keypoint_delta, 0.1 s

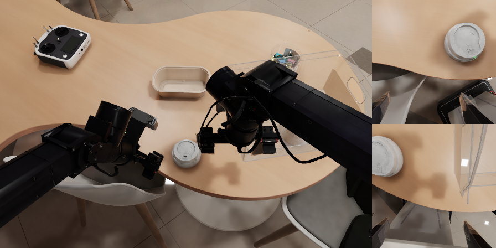R 82 570 307, -6 100 7, 100 6 1, 87. L -143 610 326, 23 89 39, 85 0 -52, 87. Camera 699, -4 83 56, 100 5 0

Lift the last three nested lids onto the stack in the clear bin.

R466505507494500499503501507 L470493486502500503487501496
